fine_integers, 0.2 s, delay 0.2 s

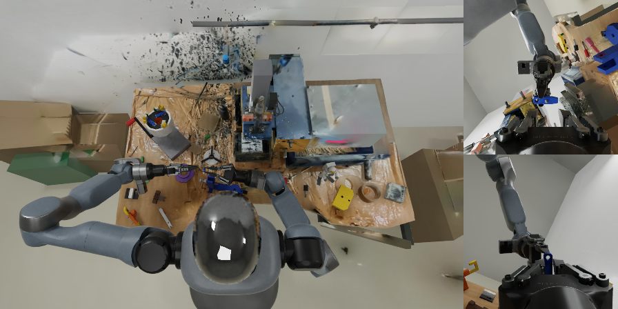R 314 104 251, 15 97 18, 87 -21 44, 14. L 326 149 247, 8 -100 -3, 45 6 -89, 33. Camera -16 -15 1283, 36 1 -93, -1 -100 -1
31395,10429,25062,-9772,-13416,-17590,1375,32636,14909,24657,3948,19733,-18883,3317

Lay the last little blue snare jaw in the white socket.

32178,10713,24612,-8907,-13748,-16494,0,32273,15156,25108,185,19524,-18089,2762
